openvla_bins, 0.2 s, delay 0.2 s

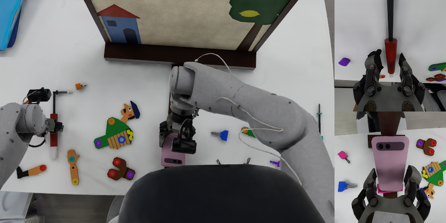R 21 109 995, -15 80 59, -99 -14 -7, 81. L -395 59 1065, 0 16 99, 100 -5 1, 45. Camera 1072, 0 -17 -99

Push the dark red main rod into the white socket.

127 128 127 128 128 128 86 128 128 127 128 128 128 0
